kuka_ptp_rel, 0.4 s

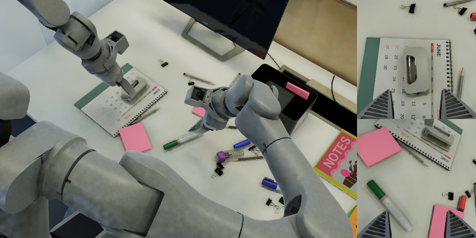R joints -36 -75 -51 -126 8 -23 52, 460 -125 108, 22 47 -85, 92 19 34, 81. L joints -46 40 148 -127 -145 1 42, 462 138 83, 33 -6 -94, -17 -99 0, 70. Camera -159 -395 1074, 50 27 -82, 48 -88 1

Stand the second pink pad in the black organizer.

R: PTP_REL {A1 -12.64, A2 2.20, A3 9.67, A4 -12.97, A5 11.53, A6 -22.71, A7 -14.58}
R: GRIP(81.4)
L: PTP_REL {A1 -0.39, A2 -0.54, A3 0.36, A4 0.03, A5 -0.17, A6 -0.37, A7 -0.33}
L: GRIP(71.9)
